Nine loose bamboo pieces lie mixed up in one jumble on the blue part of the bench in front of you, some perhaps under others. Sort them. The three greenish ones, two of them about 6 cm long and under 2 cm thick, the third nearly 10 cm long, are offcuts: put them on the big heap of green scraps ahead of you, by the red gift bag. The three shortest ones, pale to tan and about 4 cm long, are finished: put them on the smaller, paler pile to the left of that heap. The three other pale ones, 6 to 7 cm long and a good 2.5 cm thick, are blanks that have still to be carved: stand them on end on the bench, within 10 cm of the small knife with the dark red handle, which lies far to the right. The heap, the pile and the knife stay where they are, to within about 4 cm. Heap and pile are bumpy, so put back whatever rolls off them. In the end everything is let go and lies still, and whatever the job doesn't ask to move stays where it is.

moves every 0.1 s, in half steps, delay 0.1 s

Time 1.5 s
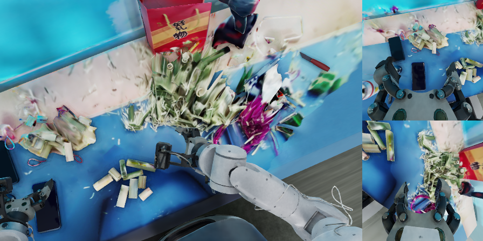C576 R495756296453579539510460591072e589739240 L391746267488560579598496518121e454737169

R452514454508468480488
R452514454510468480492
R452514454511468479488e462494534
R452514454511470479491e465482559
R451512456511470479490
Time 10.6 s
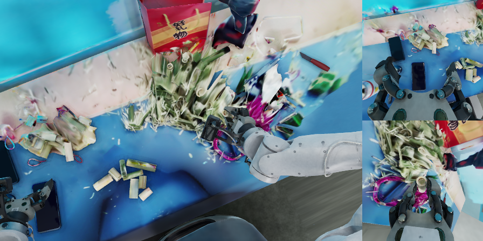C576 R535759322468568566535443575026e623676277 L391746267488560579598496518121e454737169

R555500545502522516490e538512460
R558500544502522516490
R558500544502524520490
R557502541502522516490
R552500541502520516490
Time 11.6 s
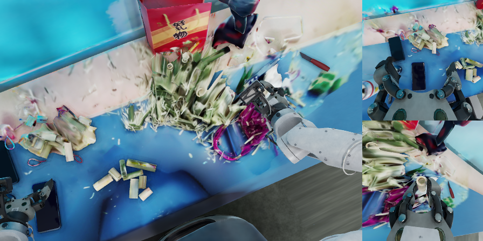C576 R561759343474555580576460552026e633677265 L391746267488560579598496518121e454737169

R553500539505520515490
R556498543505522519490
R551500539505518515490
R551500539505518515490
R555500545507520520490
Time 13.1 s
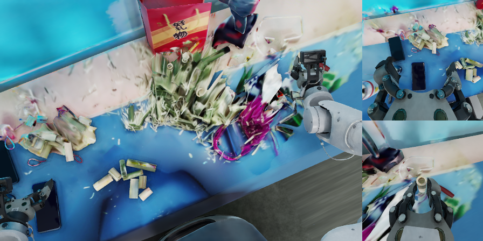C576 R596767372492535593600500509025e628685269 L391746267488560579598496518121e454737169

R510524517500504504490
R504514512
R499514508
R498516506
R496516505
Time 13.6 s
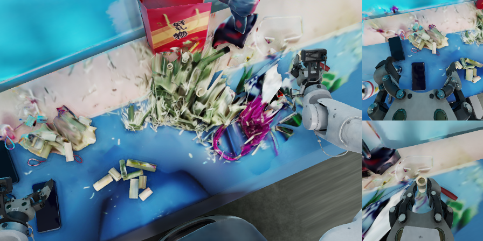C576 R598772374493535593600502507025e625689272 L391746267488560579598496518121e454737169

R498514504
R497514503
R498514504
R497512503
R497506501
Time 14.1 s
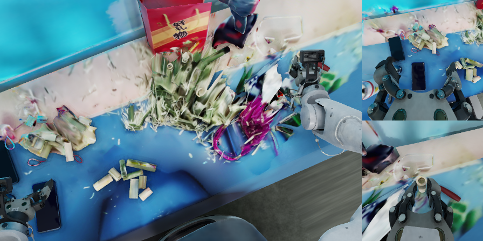C576 R598775375493535593600502507025e623691273 L391746267488560579598496518121e454737169

hold
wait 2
R497500501502500501519
R500500500502500501519
R500502500500500500516
hold
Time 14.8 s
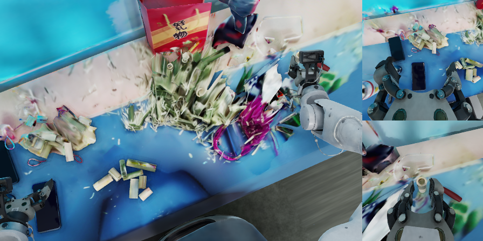C576 R598775375493534594600502507043e623691273 L391746267488560579598496518121e454737169

hold
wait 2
R500486478
R503470456
R507444447
R508426445
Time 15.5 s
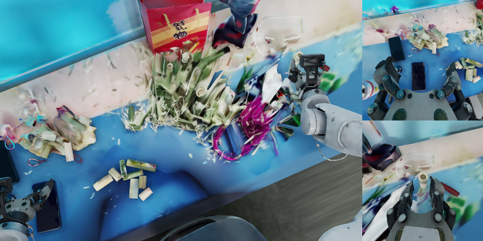C576 R597770368493535593600502507043e628687269 L391746267488560579598496518121e454737169

R486428446497500507500
R464438446492500514500
R447462456490500518500
R442484463490500520500
R437496463488498519500
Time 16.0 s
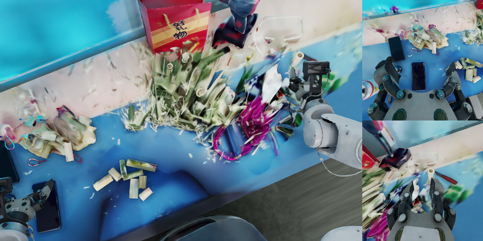C576 R588760356488541590599514507043e636679261 L391746267488560579598496518121e454737169

R460496477494498510500
R459496479494500510500
R447498471489502515500
R430496466489500517500
R448494478493498512500
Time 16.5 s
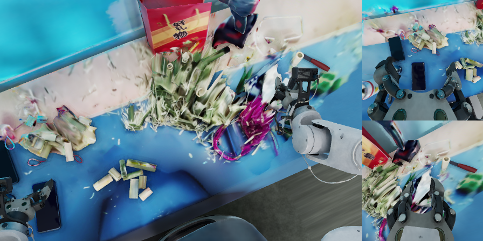C576 R577760349484547587597525504043e636679261 L391746267488560579598496518121e454737169

R449496477493500512500
R443498470489502515500
R426496465489500517500
R449496477493500512500
R447494476493500512505
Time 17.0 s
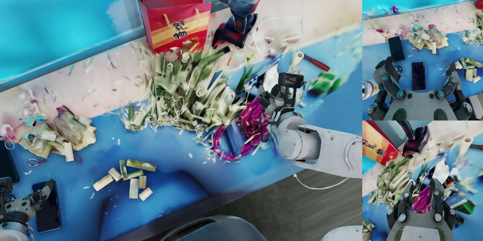C576 R562760341478553582593537500043e633681263 L391746267488560579598496518121e454737169

R441496471489502515505
R428496464487502516500e486524512
R450496475492502510500e491522507
R451500471491502511500
R443502465488504512500
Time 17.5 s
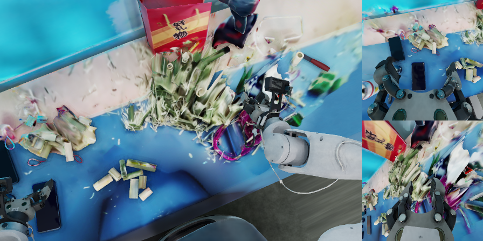C576 R550760334475559577588547493047e631685266 L391746267488560579598496518121e454737169

R428498464488502514500
R446496473491500511500
R450496475489502511500
R443498470486506512500
R428496464486504514500
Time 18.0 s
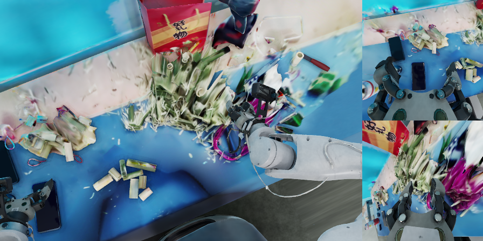C576 R536761326472564571582555483047e626689271 L391746267488560579598496518121e454737169

R446496473490502509500
R448496474490502509500
R441498469486504512500
R429496462486504514500
R448494474490504509500e471534507
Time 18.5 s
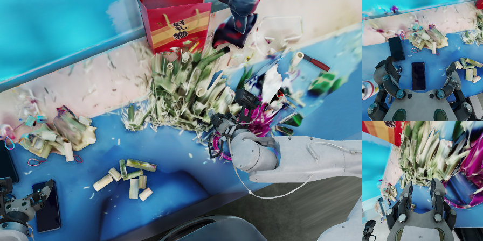C576 R522761318468570564576559473047e618696275 L391746267488560579598496518121e454737169

R448496474488504508500e468536508
R442500467485506509500
R431498463483506510500
R450496475488504508500
R449496477488504508505
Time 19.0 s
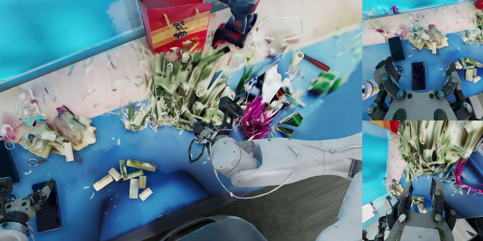C576 R509761311466575556570560462047e608704278 L391746267488560579598496518121e454737169

R443500470484508508505
R430496464481508509500
R448496474488504508500
R449496477487504505500
R443500470481508505500
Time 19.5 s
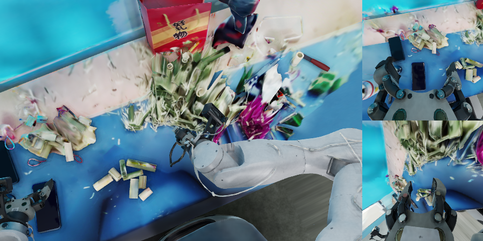C576 R497762304465581546565557449051e596709280 L391746267488560579598496518121e454737169

R430494464479508509500
R449494477487506505500
R451494477488506504500
R441496471481508505500
R430494464478508506500
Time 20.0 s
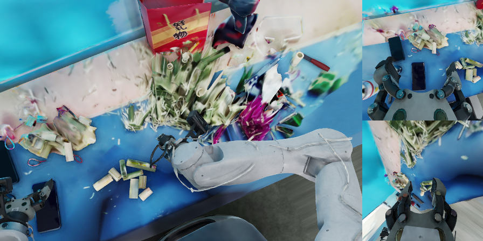C576 R484762297464586536559551437051e585713281 L391746267488560579598496518121e454737169

R453494478486506503500
R453494478486506503500e453490509
R444498472480508502500e443486511
R433496468478508502500
R432496465476508501500
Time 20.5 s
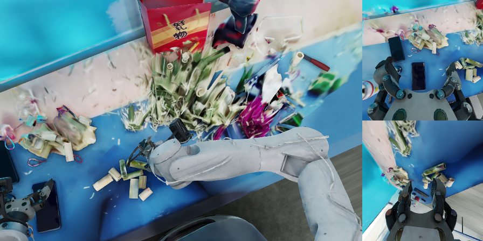C576 R469762288465591520553537424051e569713281 L391746267488560579598496518121e454737169

R430498464476508501500
R434498466476508501500e434482498
R436508467477508499500e436478497
R438518472479508498500
R441524469477508497500
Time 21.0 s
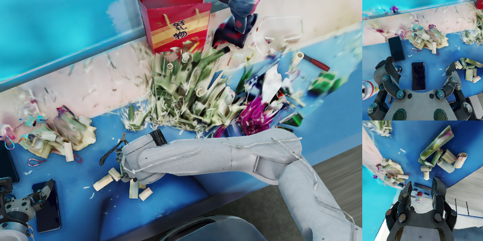C576 R453764279466594502547519414051e554711279 L391746267488560579598496518121e454737169

R462514478486504498500
R470514483488504497500
R472518484488504497500e468484493
R472518484488502497500e470484494
R477514493493502497500
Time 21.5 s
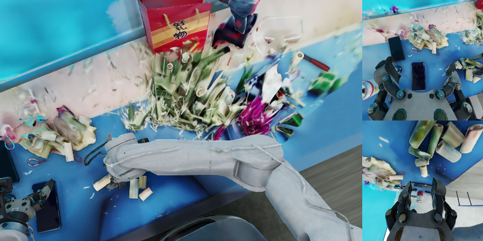C576 R445769274468594491544506410051e544710276 L391746267488560579598496518121e454737169

R482512492494502500500
R484508491496502500500
R488508493496502500500
R489508491494502500500
R490508492
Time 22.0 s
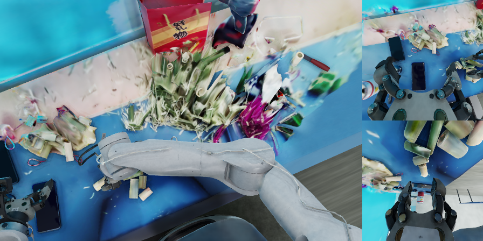C576 R441771272468594487542502409051e539709274 L391746267488560579598496518121e454737169

R488506493496500498500e486488498
R492504494e487488499
R497500503
hold
hold
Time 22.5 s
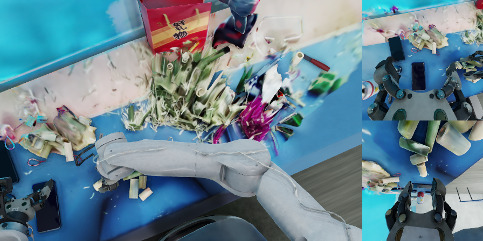C576 R440773271469594485542499409051e536708272 L391746267488560579598496518121e454737169

hold
R496526498
R494550498
R496562494
R494558493
R495546491
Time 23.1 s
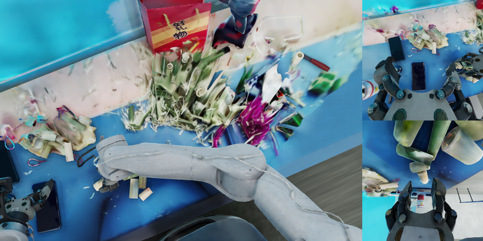C576 R438783271469594485542500409051e534709270 L391746267488560579598496518121e454737169

R497536492
R499520497498502499460
R501508498498502499460
R501502498500500500462
R499500497500500500476
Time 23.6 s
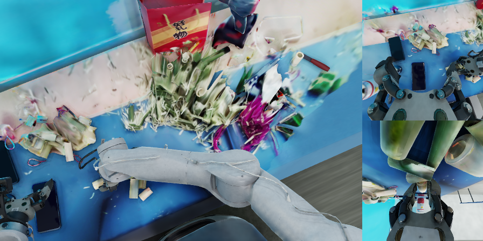C576 R437788270469594485541499409026e532710267 L391746267488560579598496518121e454737169

R501500498500500500476
R500500500500500500476
R500478500
R502458501
R498432504
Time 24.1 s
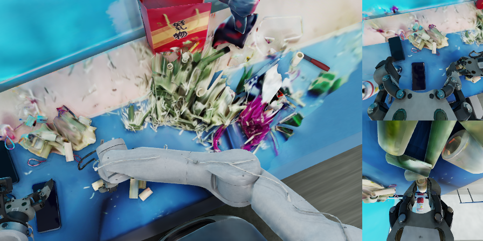C576 R437784269469594485542499409026e532709268 L391746267488560579598496518121e454737169

R500420506
R498448506e508498508
R500482506e504506500
R504502500
hold
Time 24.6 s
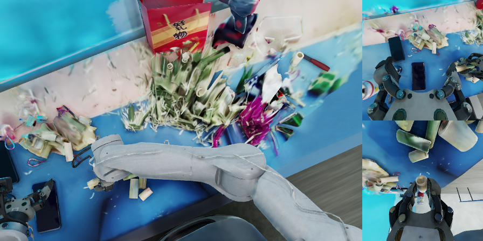C576 R437773270469594485542499409026e535708271 L391746267488560579598496518121e454737169

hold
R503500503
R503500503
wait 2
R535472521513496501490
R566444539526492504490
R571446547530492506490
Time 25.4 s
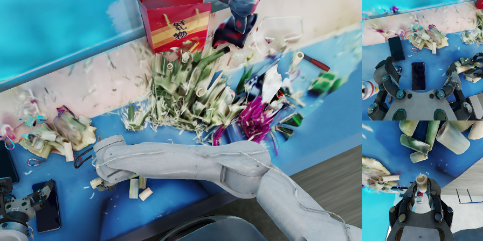C576 R443768273468594492544508411007e540709274 L391746267488560579598496518121e454737169

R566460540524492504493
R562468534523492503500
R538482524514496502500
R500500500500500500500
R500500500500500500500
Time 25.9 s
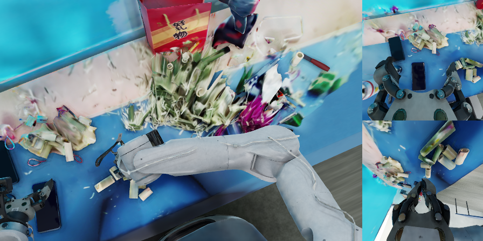C576 R454761280466594504548521415000e554708282 L391746267488560579598496518121e454737169

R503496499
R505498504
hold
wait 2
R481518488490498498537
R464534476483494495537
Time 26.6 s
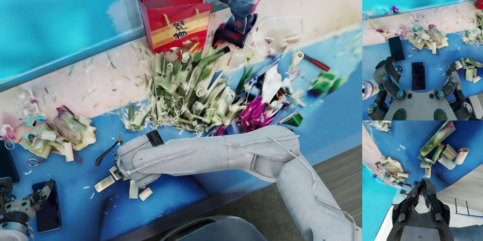C576 R453762279467594502549519415009e552708281 L391746267488560579598496518121e454737169

R458534470480494496528
R472520480488498497509
R478516484490498498511e472486495
R477516482488496497511e472484495
R479516487493496497507
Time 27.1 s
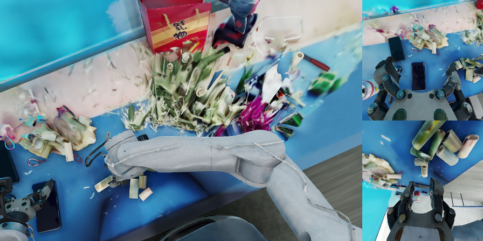C576 R447768275469595490552508415043e545707278 L391746267488560579598496518121e454737169

R482512486494498500500
R484510487494498500500
R488510488493498497500
R488508488494498500500
R485506489496498500500
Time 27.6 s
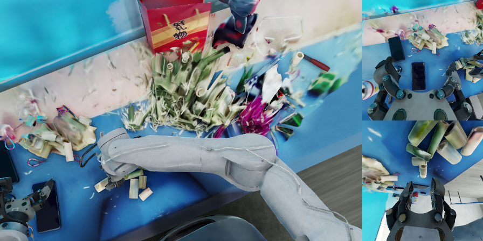C576 R443771273471595484554502416046e539706276 L391746267488560579598496518121e454737169

R487508490494498500500
R489506489
R494502493
R496500494
R497500497
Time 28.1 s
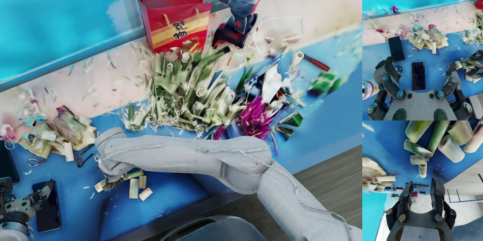C576 R441773272472594481554499416046e537706274 L391746267488560579598496518121e454737169

R497500497
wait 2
R499498497
R499500497
hold
R496524494
R494550493
R495562491
R495558491
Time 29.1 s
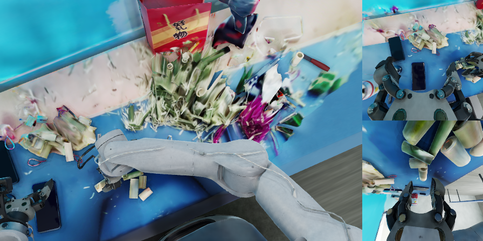C576 R440780271471594481554500416046e535707272 L391746267488560579598496518121e454737169

R495546491
R497536492
R498518495501500498460
R501506498501500498460
R500502500500500500467
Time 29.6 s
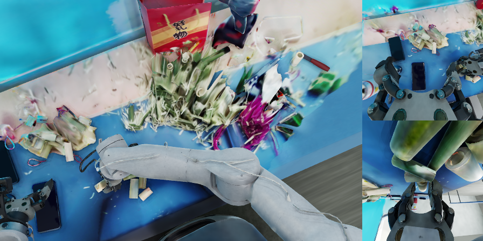C576 R439787270472594481554499416026e532708268 L391746267488560579598496518121e454737169

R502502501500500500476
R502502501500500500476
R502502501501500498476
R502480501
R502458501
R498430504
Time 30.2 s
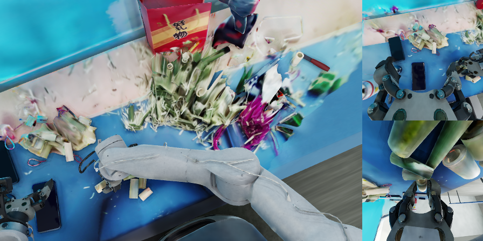C576 R439784269473594481555499416026e532708269 L391746267488560579598496518121e454737169

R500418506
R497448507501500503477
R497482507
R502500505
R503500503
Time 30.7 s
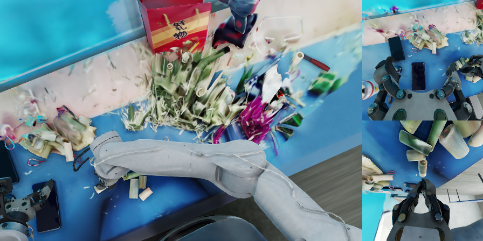C576 R439773269472594481555499416000e534706272 L391746267488560579598496518121e454737169

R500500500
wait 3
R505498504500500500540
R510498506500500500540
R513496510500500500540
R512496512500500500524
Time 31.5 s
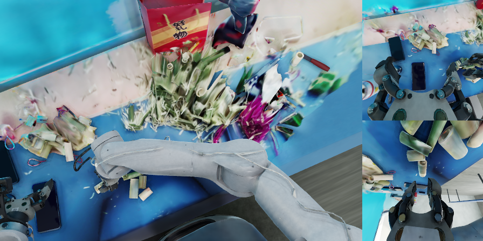C576 R440773270472594481555499416035e535706273 L391746267488560579598496518121e454737169

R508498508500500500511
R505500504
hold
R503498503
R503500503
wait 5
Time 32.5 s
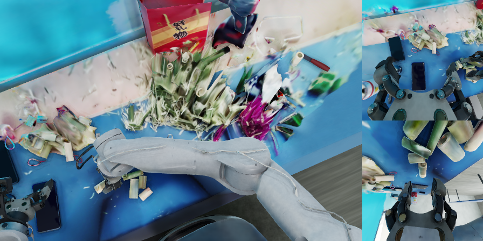C576 R441773271472594481555499416052e536706273 L391746267488560579598496518121e454737169

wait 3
R494524493500500500495
R488548486498502499495
R490562483
R489562485
R494550489
